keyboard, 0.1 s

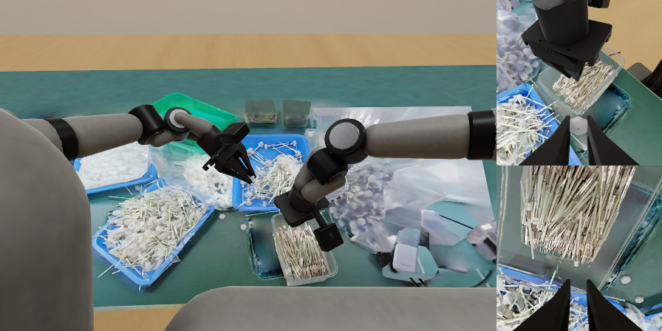R 108 508 313, -5 99 9, -89 -1 -46, 14. L 3 409 363, 71 57 -42, -58 13 -81, 14. Base. Camera 621, 0 72 70, 100 0 0

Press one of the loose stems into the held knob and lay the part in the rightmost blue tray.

R> d1 f2 w1 k1 e1 L> x5
